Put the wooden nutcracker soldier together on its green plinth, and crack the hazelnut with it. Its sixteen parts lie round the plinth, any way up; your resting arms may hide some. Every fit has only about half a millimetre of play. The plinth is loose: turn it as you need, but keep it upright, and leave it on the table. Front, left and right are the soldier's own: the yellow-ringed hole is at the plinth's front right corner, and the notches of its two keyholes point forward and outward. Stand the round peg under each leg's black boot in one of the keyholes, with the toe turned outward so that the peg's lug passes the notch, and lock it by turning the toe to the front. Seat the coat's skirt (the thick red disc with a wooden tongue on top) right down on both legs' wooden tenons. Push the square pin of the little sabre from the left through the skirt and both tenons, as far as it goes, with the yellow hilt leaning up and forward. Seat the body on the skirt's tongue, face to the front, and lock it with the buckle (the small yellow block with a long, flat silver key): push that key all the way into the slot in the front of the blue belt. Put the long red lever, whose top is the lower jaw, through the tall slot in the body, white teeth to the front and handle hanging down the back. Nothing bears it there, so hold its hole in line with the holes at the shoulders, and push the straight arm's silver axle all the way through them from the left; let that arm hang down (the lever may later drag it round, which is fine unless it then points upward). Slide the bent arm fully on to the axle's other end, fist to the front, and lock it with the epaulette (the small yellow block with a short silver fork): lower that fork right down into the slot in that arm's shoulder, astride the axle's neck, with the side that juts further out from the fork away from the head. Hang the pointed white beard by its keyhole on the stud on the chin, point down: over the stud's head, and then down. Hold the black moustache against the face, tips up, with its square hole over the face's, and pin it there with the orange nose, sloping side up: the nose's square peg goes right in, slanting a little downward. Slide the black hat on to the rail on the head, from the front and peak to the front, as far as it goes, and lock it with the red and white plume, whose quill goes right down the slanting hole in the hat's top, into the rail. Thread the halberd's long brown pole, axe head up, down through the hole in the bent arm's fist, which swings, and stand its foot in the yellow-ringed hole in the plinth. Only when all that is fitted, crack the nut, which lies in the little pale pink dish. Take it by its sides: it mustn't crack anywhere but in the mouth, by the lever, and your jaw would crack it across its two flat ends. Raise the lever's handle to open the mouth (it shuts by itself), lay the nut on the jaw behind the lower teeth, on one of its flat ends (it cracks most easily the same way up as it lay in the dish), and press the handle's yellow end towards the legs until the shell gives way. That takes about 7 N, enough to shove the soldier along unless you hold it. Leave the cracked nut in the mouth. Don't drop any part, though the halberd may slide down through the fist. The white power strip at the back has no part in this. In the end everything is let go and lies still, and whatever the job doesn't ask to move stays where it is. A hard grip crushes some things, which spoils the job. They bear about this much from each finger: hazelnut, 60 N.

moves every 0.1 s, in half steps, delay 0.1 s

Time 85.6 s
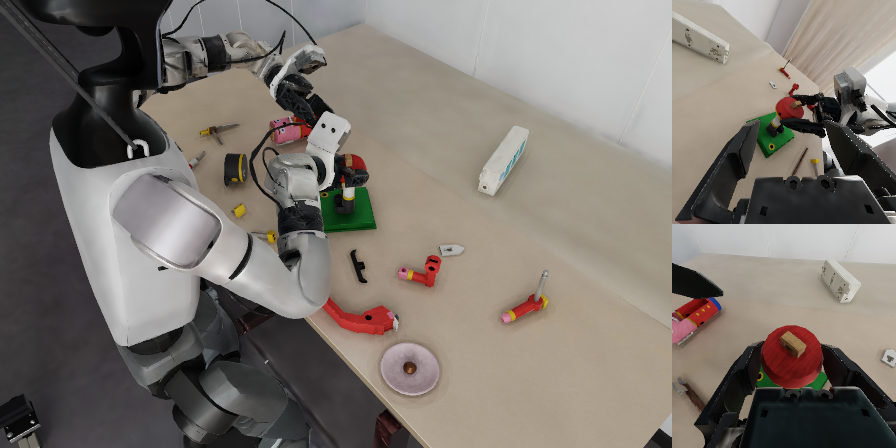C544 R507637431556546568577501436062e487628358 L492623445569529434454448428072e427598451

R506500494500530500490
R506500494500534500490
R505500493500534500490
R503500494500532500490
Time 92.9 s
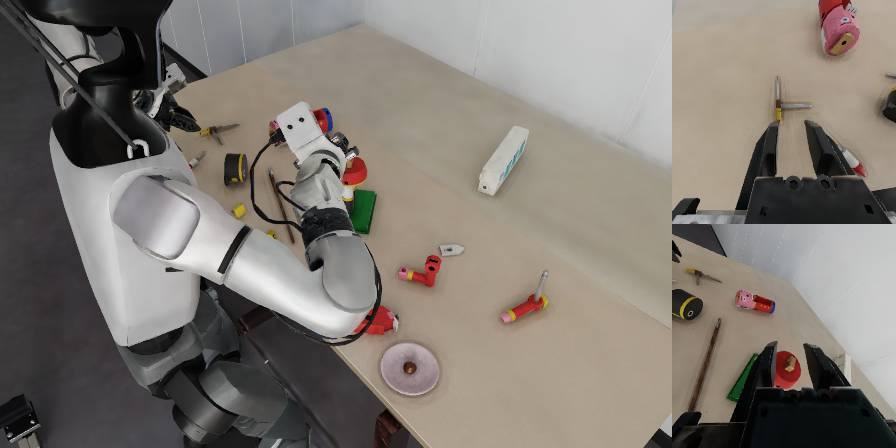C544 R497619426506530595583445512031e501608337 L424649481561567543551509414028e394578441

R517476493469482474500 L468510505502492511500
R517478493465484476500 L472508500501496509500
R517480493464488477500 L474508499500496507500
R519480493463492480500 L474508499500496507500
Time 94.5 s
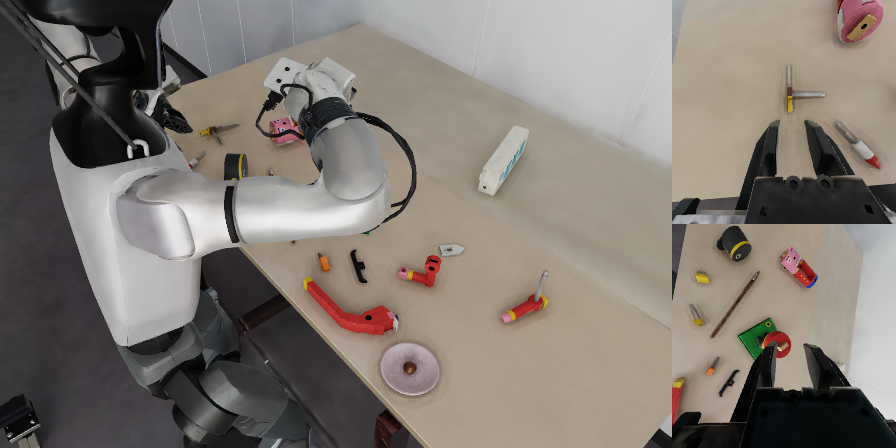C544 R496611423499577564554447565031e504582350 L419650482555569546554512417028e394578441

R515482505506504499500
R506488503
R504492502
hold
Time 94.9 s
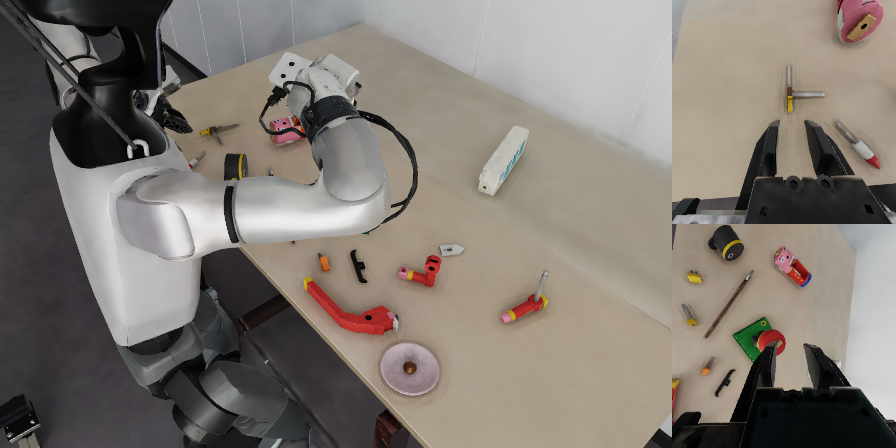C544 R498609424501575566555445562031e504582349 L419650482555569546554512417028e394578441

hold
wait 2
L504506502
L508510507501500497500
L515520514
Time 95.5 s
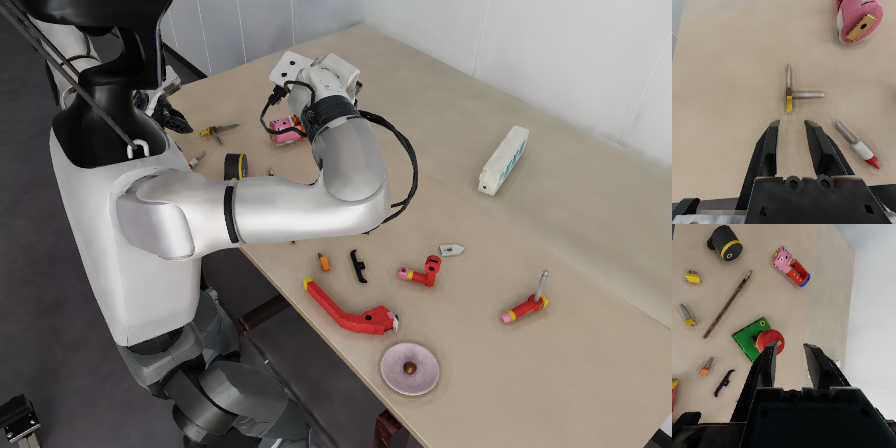C544 R498609424501575566555445562031e504582349 L420650482556569546554512417028e394579441

L518524519502498496500
L515516517
L512512516
L513512514
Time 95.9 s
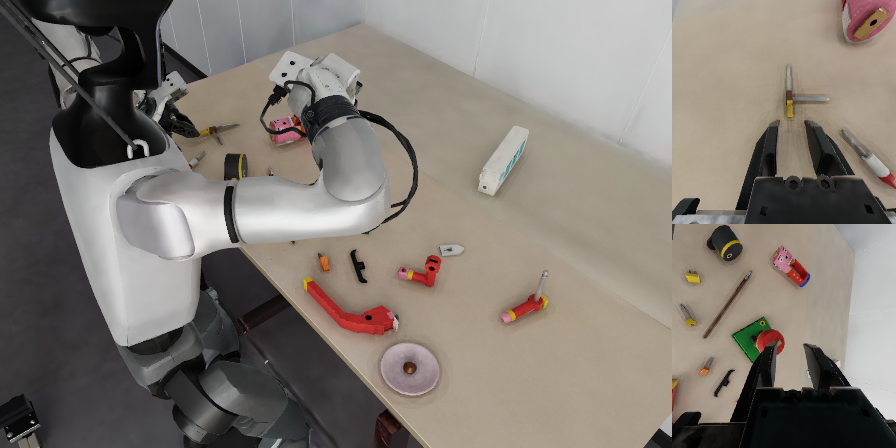C544 R498609424501575566555445562031e504582349 L422654485556568547554512417028e394583443

L513512511
L511510510
L511510510
L513512511
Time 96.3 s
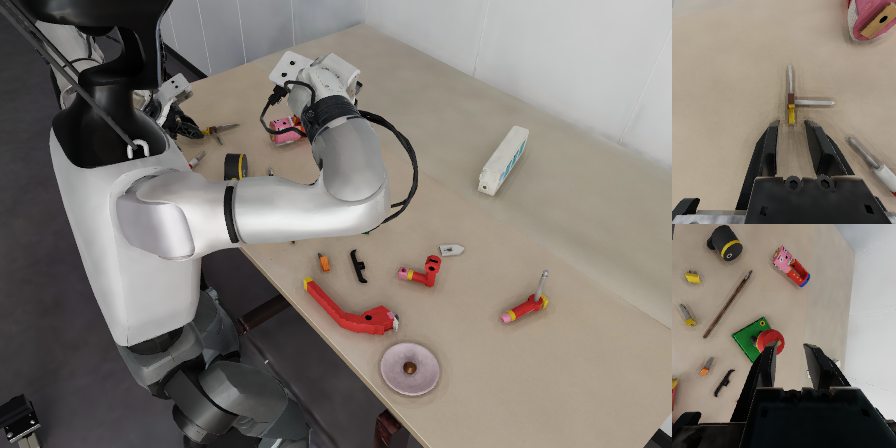C544 R498609424501575566555445562031e504582349 L424656486556568547554512417028e394585443

L511508510
L511506510
L508504507
L506502503
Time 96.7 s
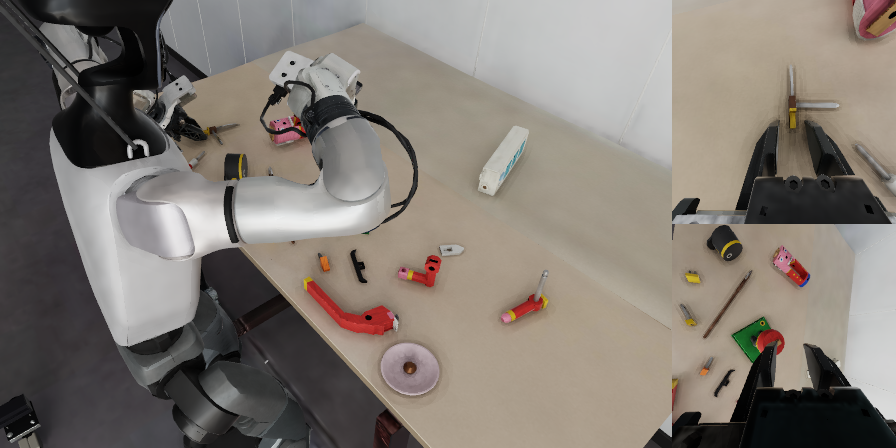C544 R498609424501575566555445562031e504582349 L425658487556568547555512417028e395587444

L504500502501498497472
L505500501501500497472
L505500501501500497485
L504498502501500497494
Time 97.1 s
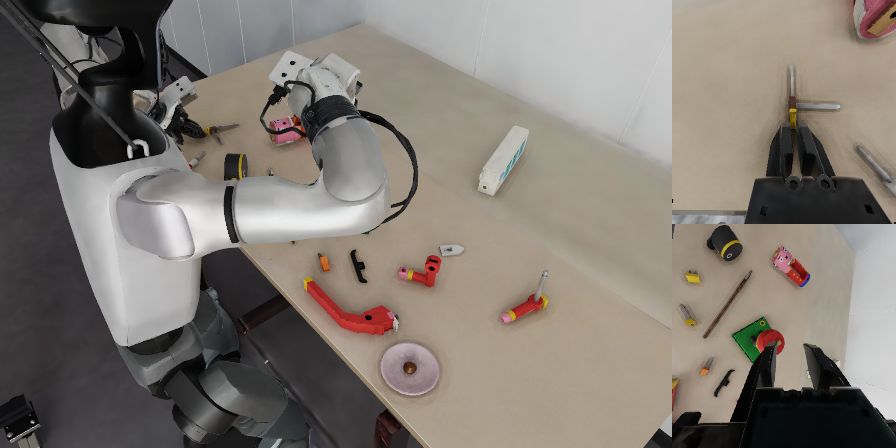C544 R498609424501575566555445562031e504582349 L425658487556568547555512417006e395587444

L503500501499500498494
L503500501499500498494
hold
hold
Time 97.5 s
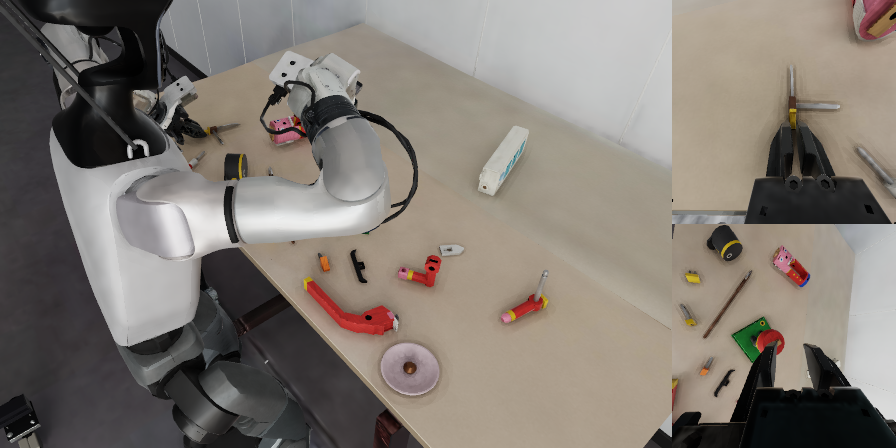C544 R498609424501575566555445562031e504582349 L425658487557568547554512417006e395587444

hold
hold
R501508506 L500494500
R501516513 L500488500
R502530524499500503500 L500478500
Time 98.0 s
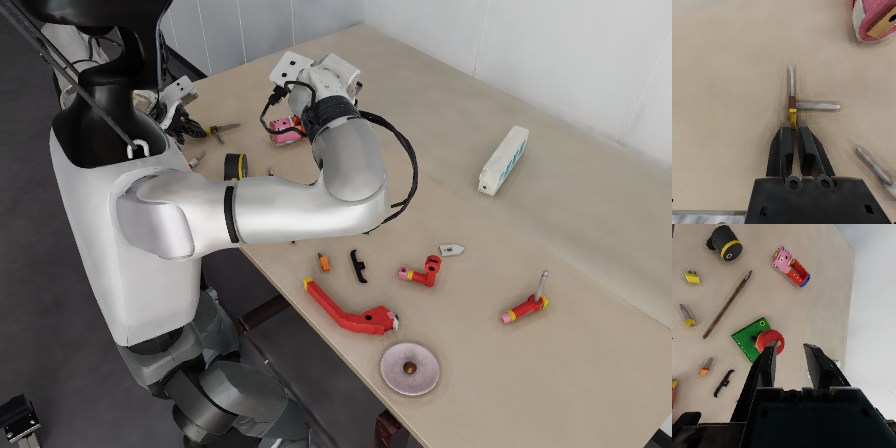C544 R498610425501575566555444562031e504583351 L426657487557568546555511417006e395586444

R504542530 L500468500
R506540526497500502500 L503462498506502503494
R505532520 L507458496511506503494
R504518511 L512458493522512506494
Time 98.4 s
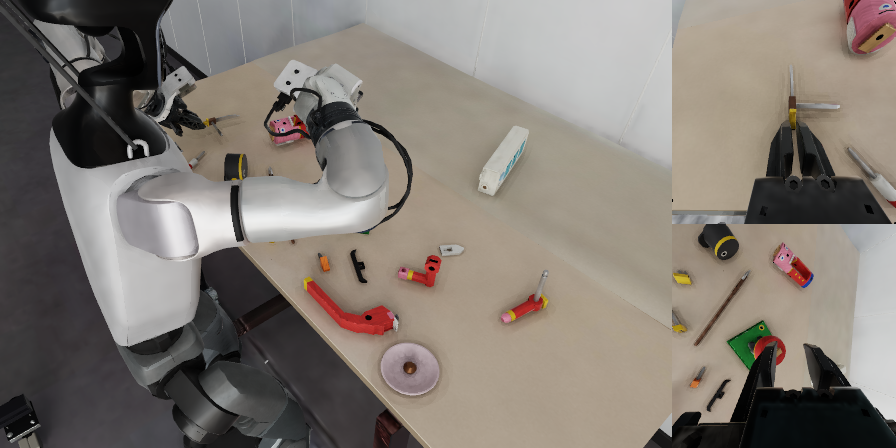C544 R498615429500576565556446563031e505586354 L425652488557567548555513417006e394583443

R500510504 L518458492528518509494
L525460488537522511494
R497502502 L526462485539524512494
R496502500 L533462481541524511494
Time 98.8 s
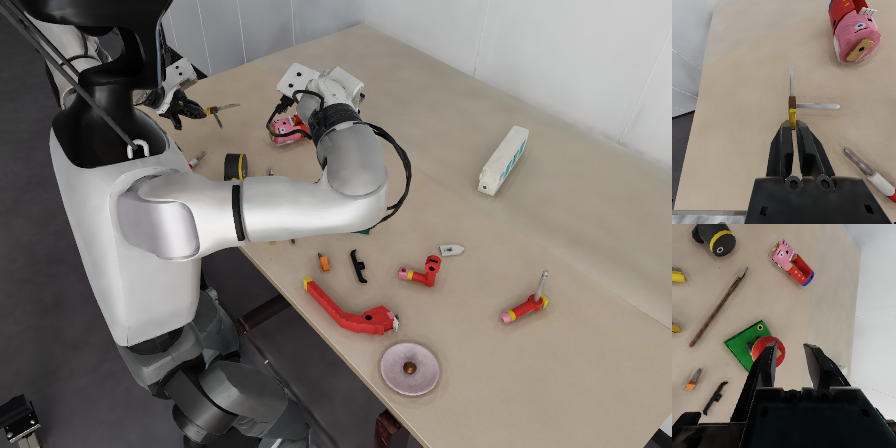C544 R499617430500576565556446563031e505587355 L428644487558560555544534417006e394577441

R497504499 L533462481542524513494
L535466477540524514494
L533468476540526514494
L533468476540524514494
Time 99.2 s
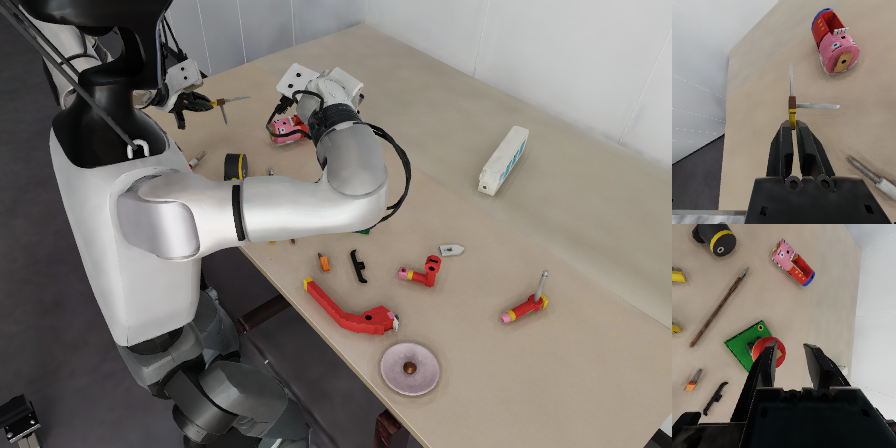C544 R499617430500576565556446563031e504587355 L434638485562549561530557424006e394575439

L534468475540524514494
L537470472540524514494
L540470470542526513494
L540470470542526513494
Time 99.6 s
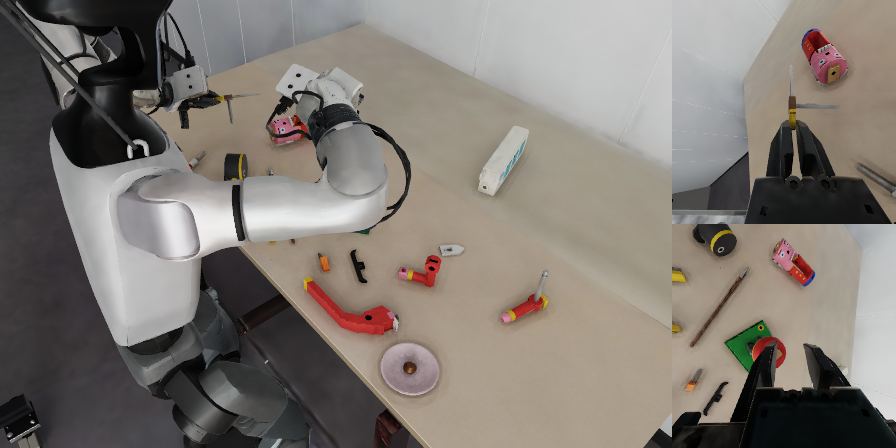C544 R499617430500576565556446563031e505587355 L438634482566541563517574435006e394573439

L542470469545526513494
L544470468545524513494
L545470467544524512494
L548472463542526513494
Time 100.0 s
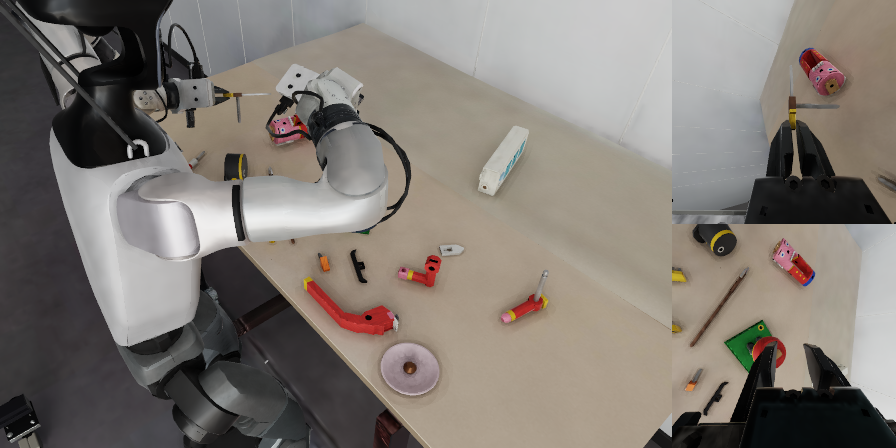C544 R499617430500576565556446563031e505587355 L444629478571530563503589454006e395573439

L549472460541526511494
L550472459543526510494
L551474456543526510494
L553474455545526511494
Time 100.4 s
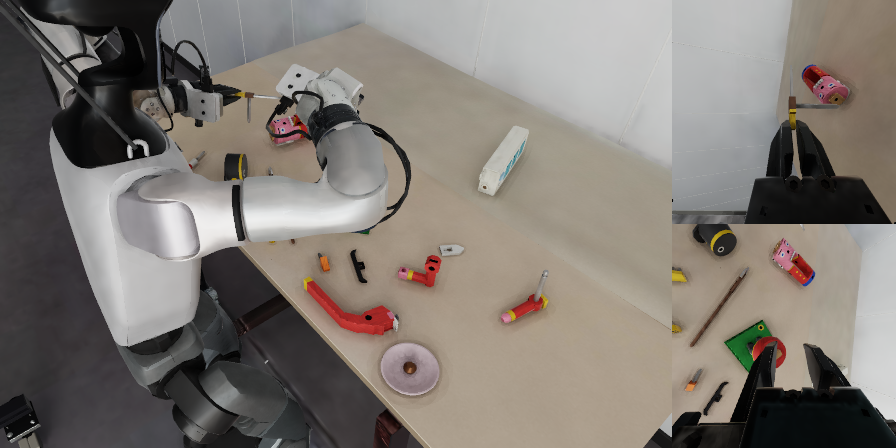C544 R499617430500576565556446563031e505587355 L451626473578521559491597477006e395576440

L554472454545526511494
L556472453545526511494
L555470452545526511494
L556470449546526508494
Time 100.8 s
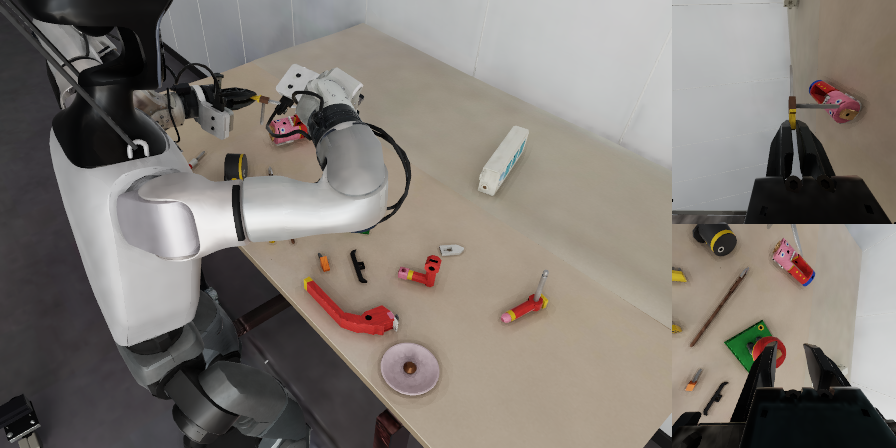C544 R499617430500576565556446563031e505587355 L460623467584515552481598502006e395582443

L556470449546526508494
L557468446546526508494
L557470446546526508494
L558470441545528506494
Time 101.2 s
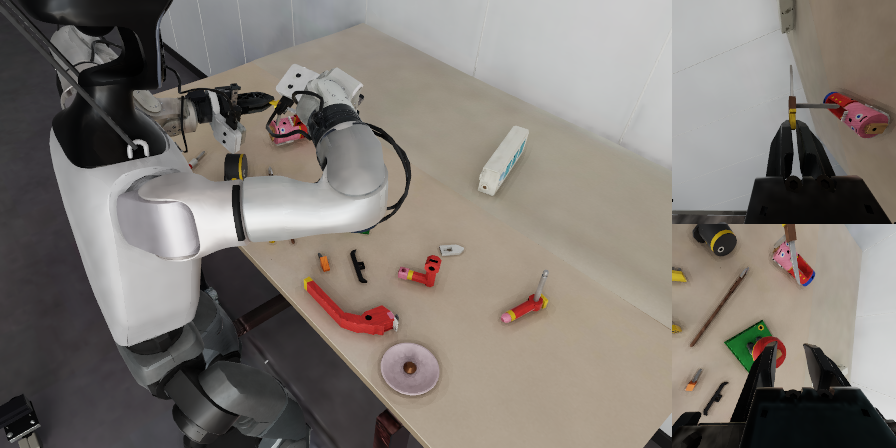C544 R499617430500576565556446563031e505587355 L471620458590510542476591532006e398592446

L555476440546526508494
L554480438543526507494e523542507
L549484441538524506494e521536504
L542480453532520502494
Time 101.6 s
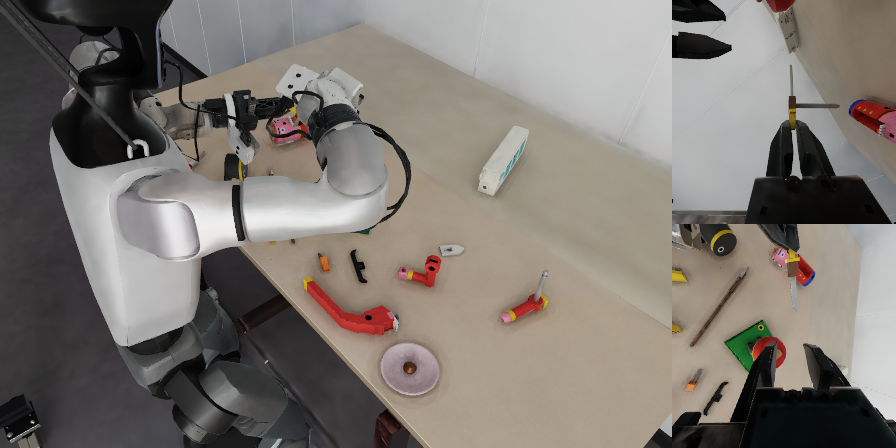C544 R499617430500576565556446563031e505587355 L479620452594508533474581553007e402599448

L536474458527516498494
L529480462521514500494
L525482464518514499494
L521486469513512499494
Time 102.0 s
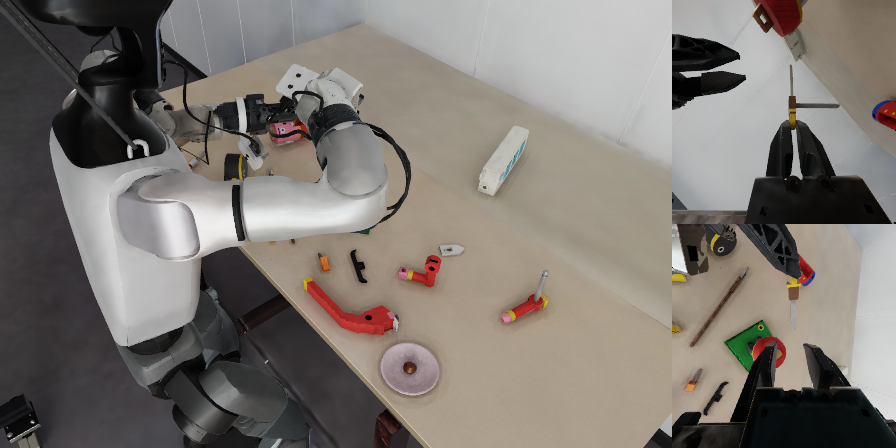C544 R499617430500576565556446563031e505587355 L485618446596508526476570567007e405602449

L518486471511512498494
L513486474508510498494
L513486474507508496494
L513486474509508495494
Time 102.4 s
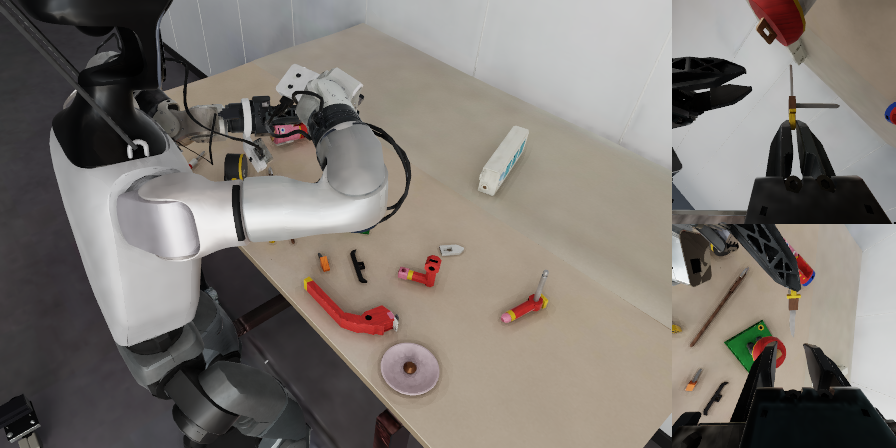C544 R499617430500576565556446563031e505587355 L487618444597509524477566571007e407603449

L515484475510510497494
L511484480507508496494
L507484480504508495494
L504486484501506495494
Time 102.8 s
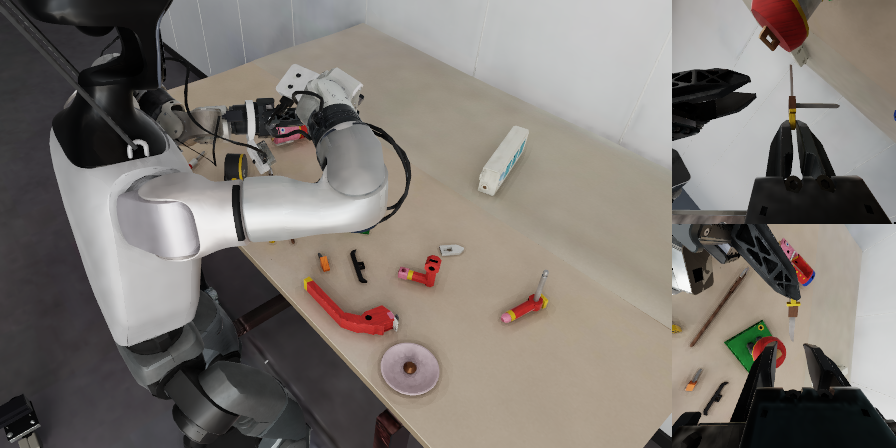C544 R499617430500576565556446563031e505587355 L489618443597508522477563574007e408604449

L503484485501506495494
L503484485501506495494
L503484485501506495494
L504486486501504495494
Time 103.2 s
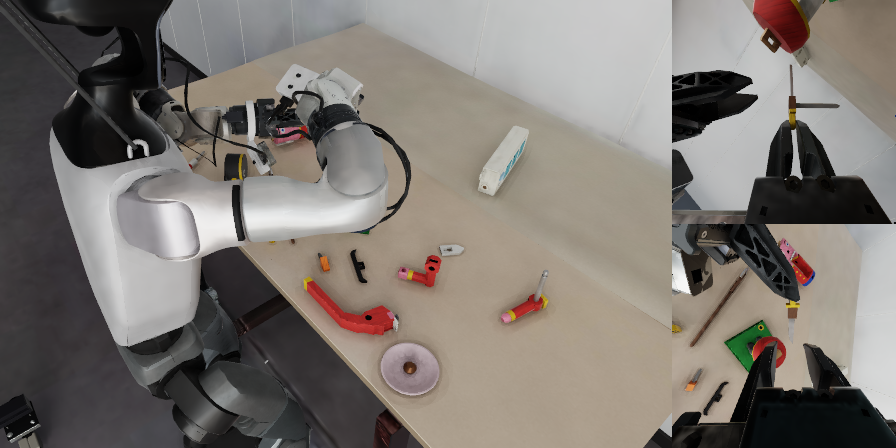C544 R499617430500576565556446563031e505587355 L489618442597508521479563575007e408604449

L502490492
L502494496
L500496500
hold
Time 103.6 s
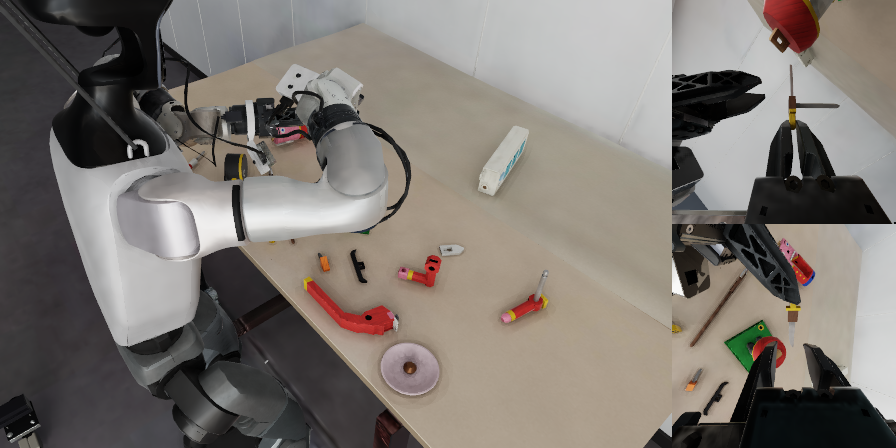C544 R499617430500576565556446563031e504587355 L489617441598506520481563575007e409604449

hold
R501504506
R502508511
R504514519
R509518523
R509512520
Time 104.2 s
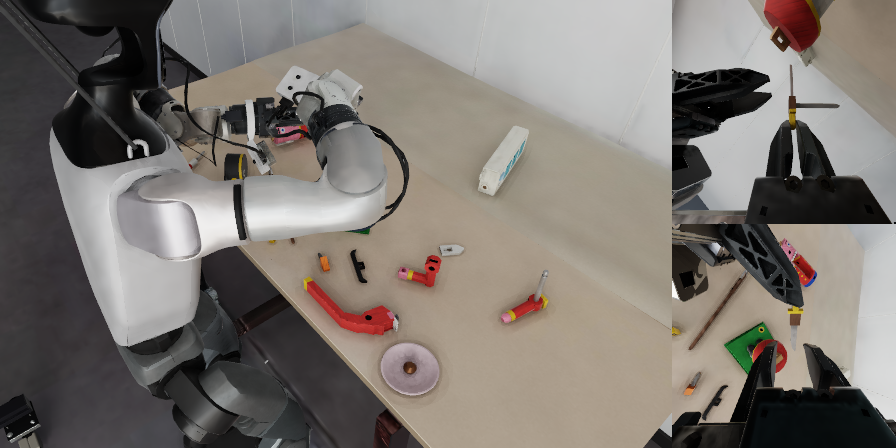C544 R498619432499576565556447563031e504588357 L489616441598506520481563575007e409604449

R507512517
R506512515500500500500
R504510514
R505508513
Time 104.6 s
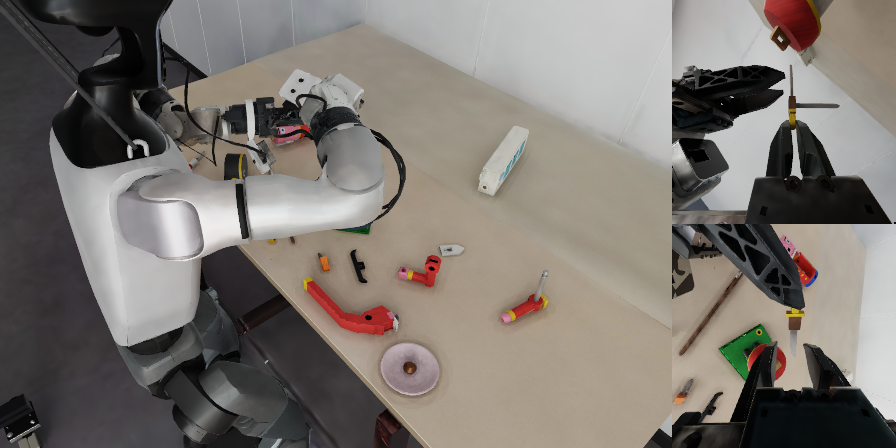C544 R499622435499576565557448563031e504589359 L489616441598506520481563575007e409604449

R503510512
R503512512
R503508512
R503506510
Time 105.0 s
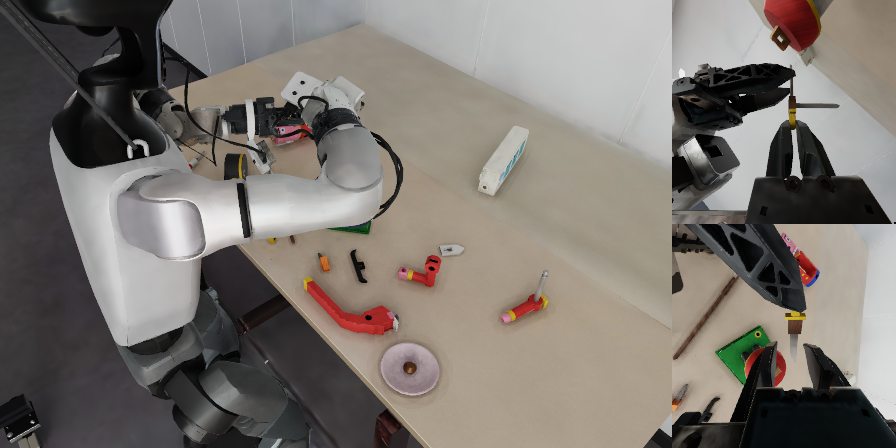C544 R499624436498577564557448564031e504590361 L489616441598506520481563575007e409604449

R504502507
R503500505
R502498503501500497469
R499500503501500497469
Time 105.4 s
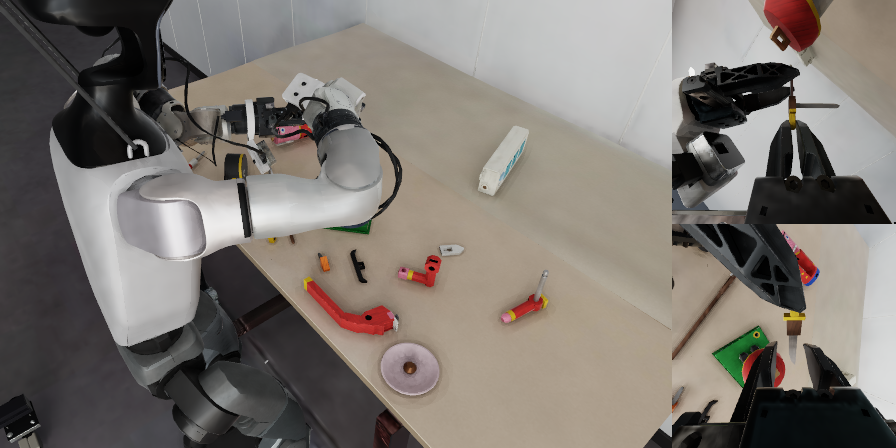C544 R499625437498577564557448563017e503591362 L489616441598506520481563575007e409604449

R501498502501500497484
R500500500501498497493
R500500500501498497493
R498500501500498500493
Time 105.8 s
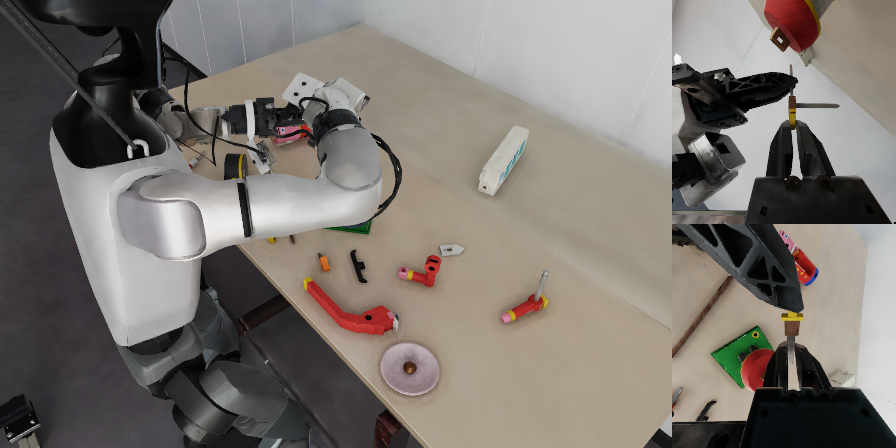C544 R500624437499576565557447563008e503591362 L489616441598506520481563575007e409604449

R500500500
hold
hold
hold
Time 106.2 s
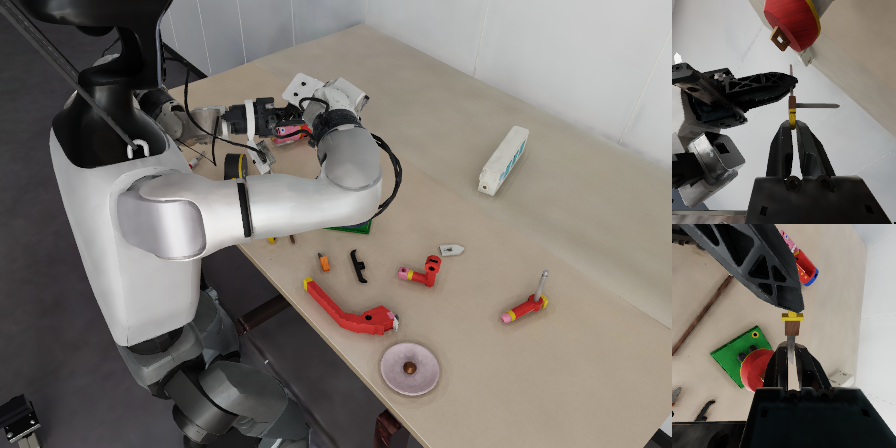C544 R500624437499576565556447563008e503591362 L489616441598506520481563575007e409604449

L500500500500500500514
L500500500500500500511
L500500500500500500508
hold
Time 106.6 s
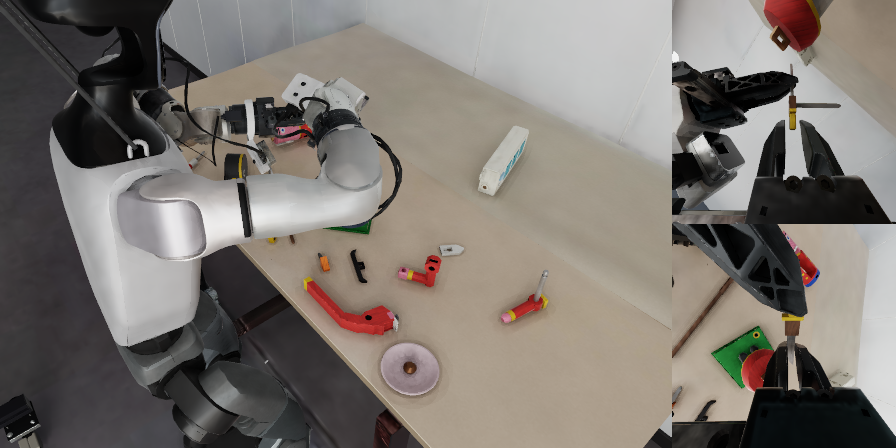C544 R499624437498577564556448564008e503591362 L489616441598506520481563575016e408604449

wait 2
L496500498
L494500497
L485498495
L481498495
L480500493
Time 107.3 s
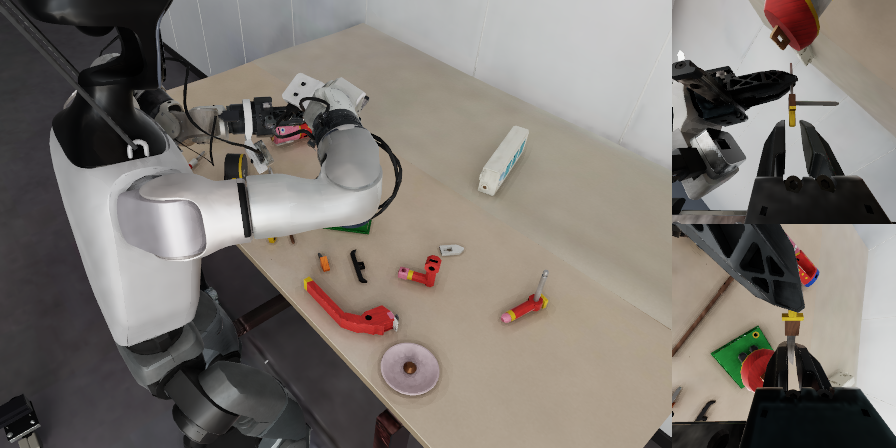C544 R499624437498576564556447564008e503591362 L487616441598506521480563575016e407603449

L483500491
L483500491
L483500491
L484502493
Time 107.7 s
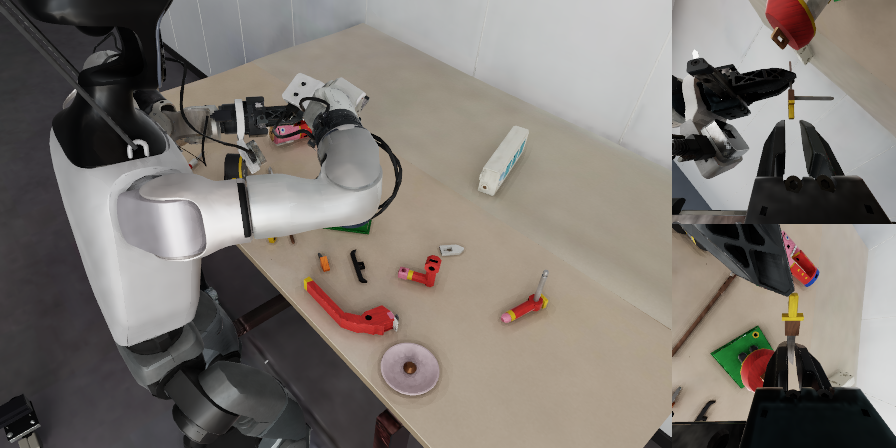C544 R499624437499576564556447564008e503591362 L485616441598506521480563575017e405602449

L491502492
L494502494
L497502495
L497504495
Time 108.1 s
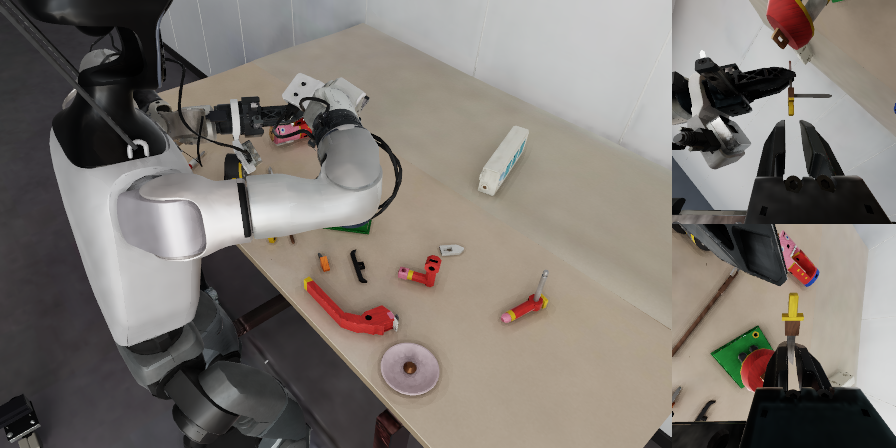C544 R499624437499576564556447564008e503591362 L483615440598505521481563575017e404602449

L498504497
L498504497
L498502497
hold
hold
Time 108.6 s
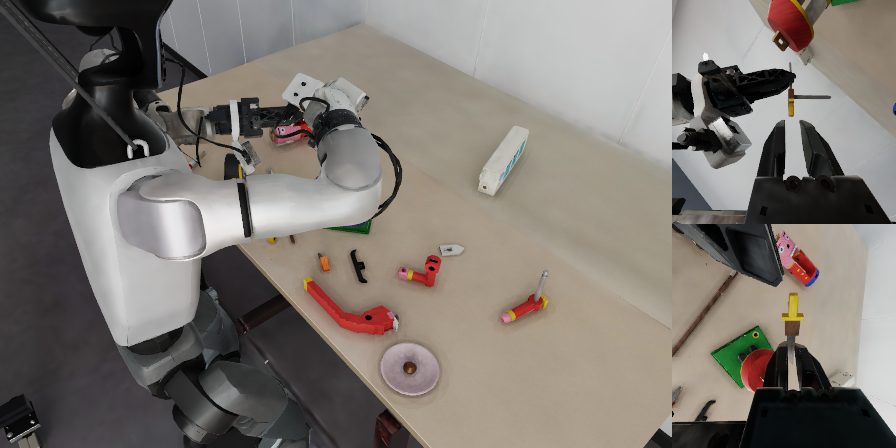C544 R499624437499576564556447564008e503591362 L483616440598506520481563575017e404602449

hold
hold
R499488494505502501493 L502504499496504500524
R499478487509502504493 L503508498491506501524
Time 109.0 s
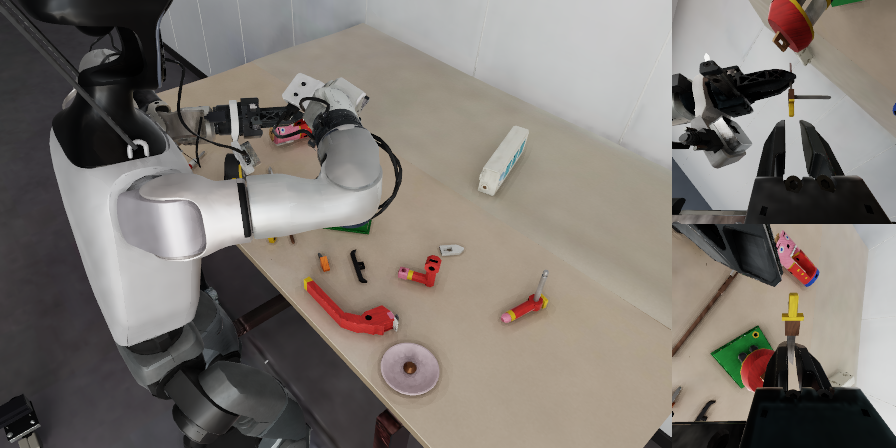C544 R500624437499576565557447563008e504591361 L483616439598505520481563575022e404601449

R495460471517504509493 L508518498479508500513
R490448462524504514493 L509524495472512500500
R488448451532508516493 L513530495465514500500
R481452448538510517493 L512534493462516502500
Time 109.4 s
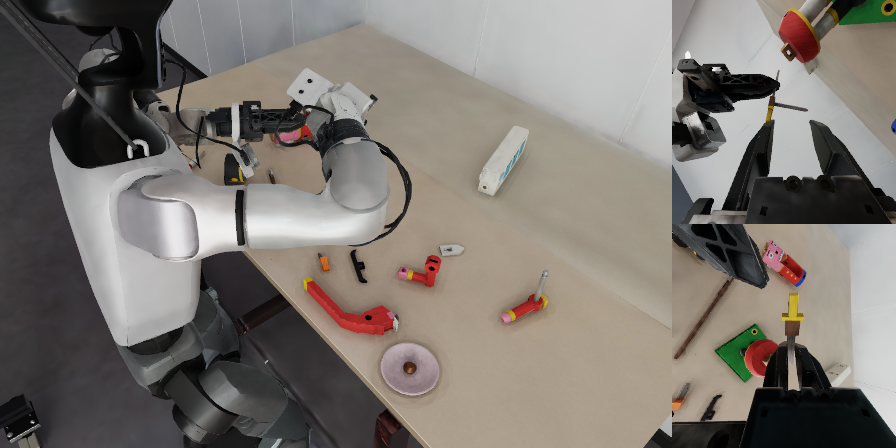C544 R502618431499569572563444554008e505591352 L484618438599506512487572568040e404601449

R481466448537514516493 L514538492458518504500
R482476450538516513493 L516532491457520502500
R484496449537520511493 L517530493458518499500
R485510451537522508493 L516530491458518499500
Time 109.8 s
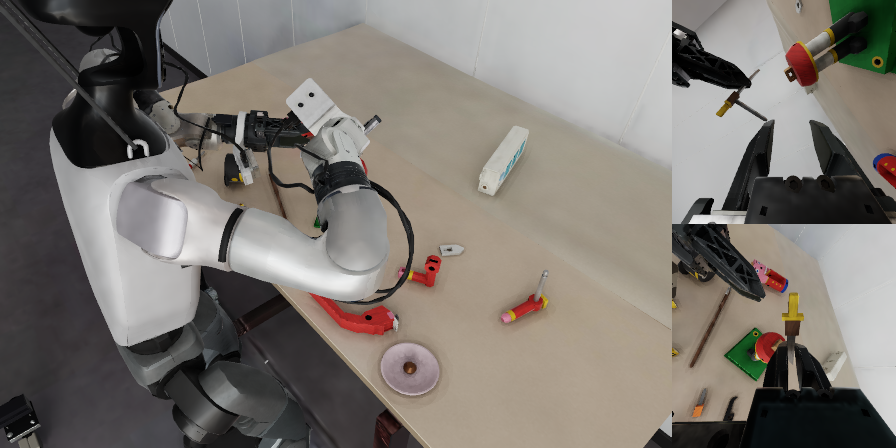C544 R502616419506551586576442530008e502597335 L487625436600508497494588548040e405602449

R484524453534524506493 L516528491458518499500
R487534454532524502493 L515528494460518498500
R488522472523516500493 L511516496471512498500
R490528476521514497493e473532469 L512514497474510499500
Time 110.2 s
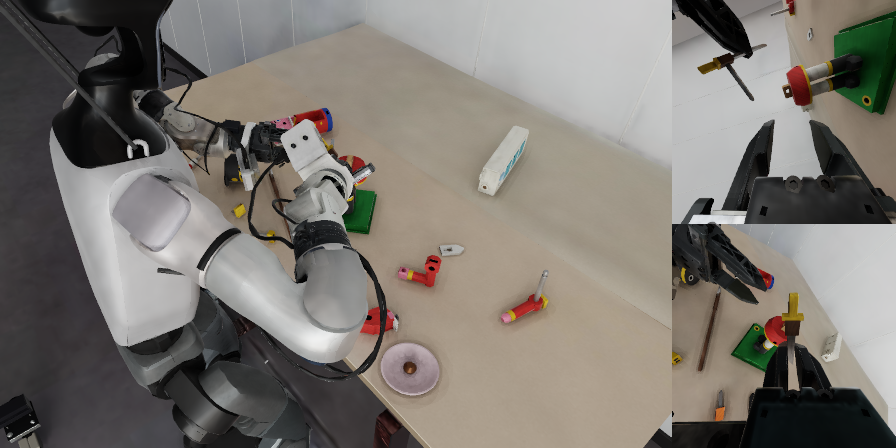C544 R502622411518538591581442509008e497602324 L488630434599506486498596530040e406604449

R490546471520516498493 L511512496474512499500
R490558467516518500493 L512514497473512497500
R490550476514514496493 L511512498474510499500
R492548482510512497493 L512510500478508499500
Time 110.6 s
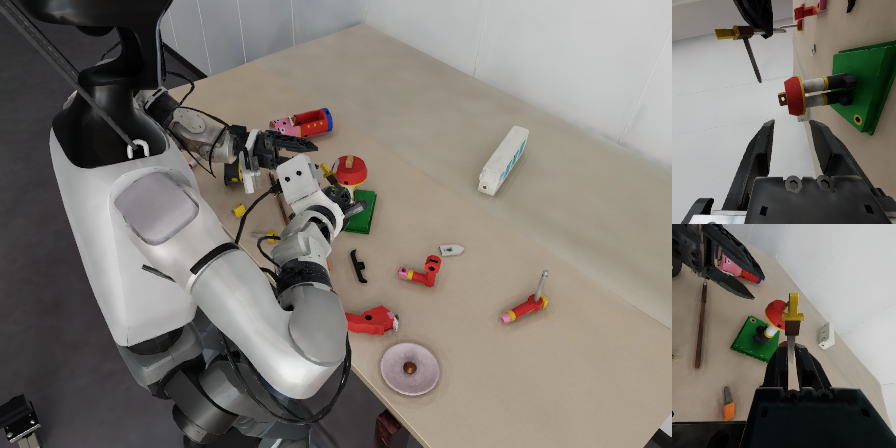C544 R502630405530529591581442492008e492608319 L490634432597503478500599515040e408606449

R491546484508510498493 L510506501481506499500
R489538485507506500493 L507506500484506500500
R487532489505504501493 L506502503487504498500
R486526496 L508502502490502499500
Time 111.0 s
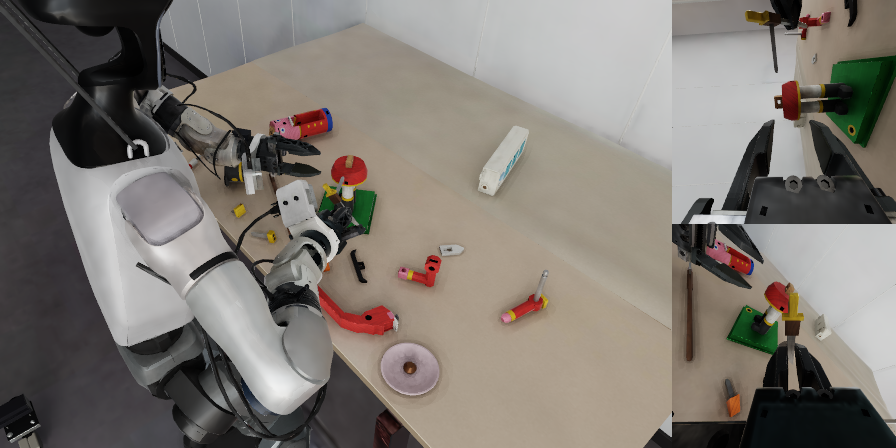C544 R503637403538523590578440482008e489613318 L491636432596501473501600506040e410607449

R487522501502500503493 L506500503490502499500
R487524501501500502493 L506498503490502499500
R487524501502500503493 L506498503490502499500
R486520499 L506498503493500500500
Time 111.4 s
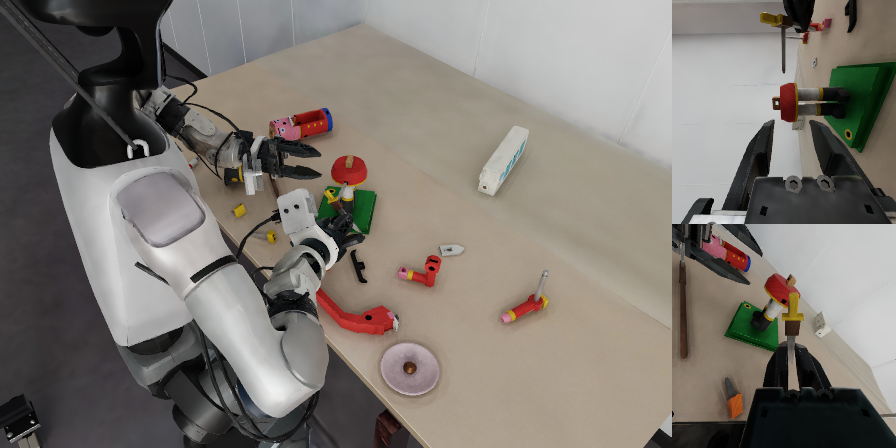C544 R504640403540521589577440479008e487616319 L491637432596500471501600502040e411608449

R486514504 L506496503
R484508509 L506494503
R483506507 L506494503
R483508503 L506494503
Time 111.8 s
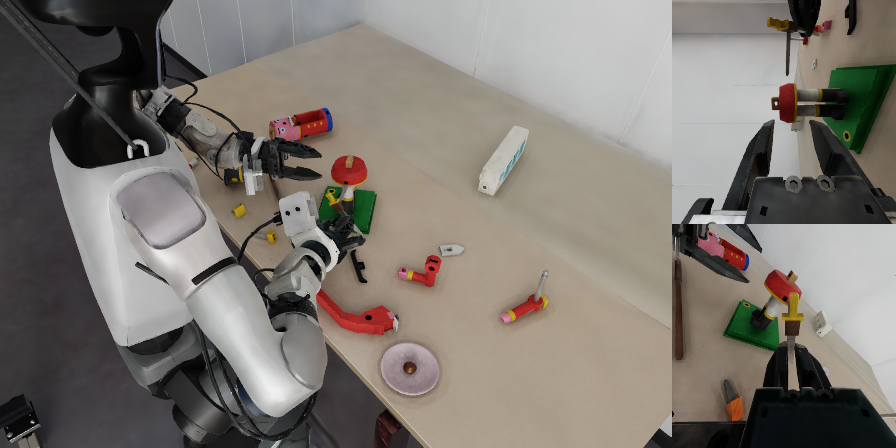C544 R504641404541520589577441478008e487617319 L491637431596499471501600500040e411608449

R482508501 L504496502
R482508501 L502498503
R482506501
R482506501
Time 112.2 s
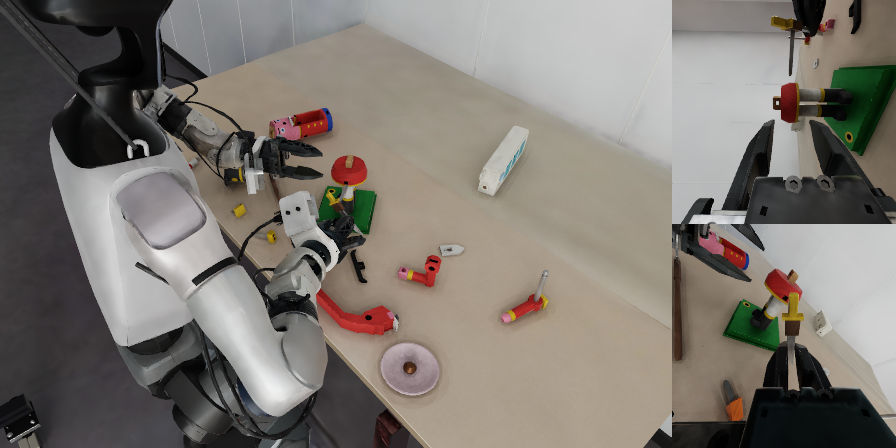C544 R504642404541521589578441478008e487617320 L492637432596499471501600499040e411608449

R485504502
R489502502
R493500500
hold
